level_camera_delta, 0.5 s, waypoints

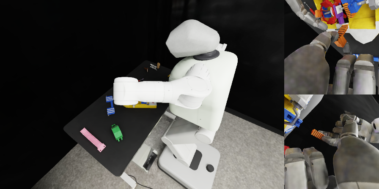R -49 812 715, -77 40 -50, 50 -11 -86, 92, tips -62 -46 199, -62 -158 197, -24 -79 96, -4 -83 91, 16 -88 80. L -116 798 722, 28 79 54, -89 43 -16, 18, tips -42 81 195, -42 108 195, -25 76 100, -5 79 94, 14 83 85. Camera 935, 0 74 67, 100 0 0

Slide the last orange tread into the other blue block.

R500500500500500500503t500500500i500501500r500500500l500500500 L512509501498504500482t500500500i500500500r500500500
